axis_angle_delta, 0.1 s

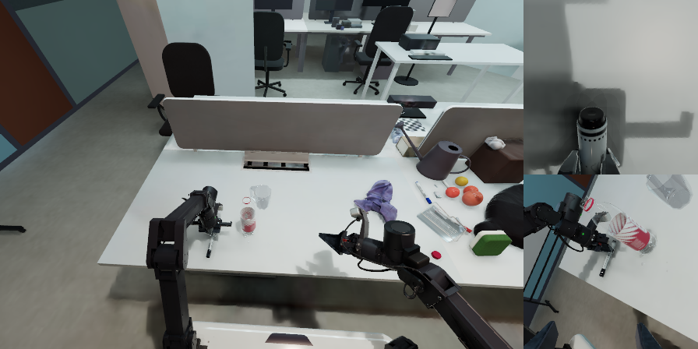R 255 -98 277, 48 79 -39, 36 -58 -73, 50. L 390 304 20, 2 -1 -100, 0 -100 1, 15. Camera -58 77 851, 70 3 -72, 5 -100 0

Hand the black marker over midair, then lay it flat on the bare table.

right position: 0.0 0.0 0.0; gripper: 5.0
left position: -0.6 0.1 -0.8; rotation: 0.25 0.93 0.25 1.6; gripper: 0.0
